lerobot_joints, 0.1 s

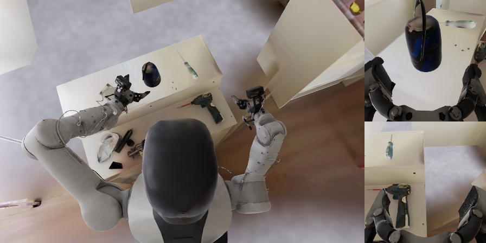R joints -87 -76 121 -128 -48 -25 61, 454 -344 270, 93 25 -27, 26 -97 -2, 120. L joints 145 54 -107 -100 -17 0 48, 554 162 246, 75 -64 -17, -66 -75 -7, 119. Camera 43 -19 1200, 29 -2 -96, -8 -100 -1
{"right_j1.pos": -86.6, "right_j2.pos": -76.1, "right_j3.pos": 121.4, "right_j4.pos": -128.0, "right_j5.pos": -48.3, "right_j6.pos": -25.2, "right_j7.pos": 61.1, "right_grip.pos": 100, "left_j1.pos": 144.9, "left_j2.pos": 54.0, "left_j3.pos": -107.0, "left_j4.pos": -100.1, "left_j5.pos": -17.1, "left_j6.pos": 0.4, "left_j7.pos": 47.5, "left_grip.pos": 99}

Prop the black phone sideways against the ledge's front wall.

{"right_j1.pos": -86.6, "right_j2.pos": -76.1, "right_j3.pos": 121.4, "right_j4.pos": -128.0, "right_j5.pos": -48.3, "right_j6.pos": -25.2, "right_j7.pos": 61.1, "right_grip.pos": 100, "left_j1.pos": 139.8, "left_j2.pos": 54.9, "left_j3.pos": -103.1, "left_j4.pos": -98.8, "left_j5.pos": -12.1, "left_j6.pos": -4.2, "left_j7.pos": 44.0, "left_grip.pos": 100}
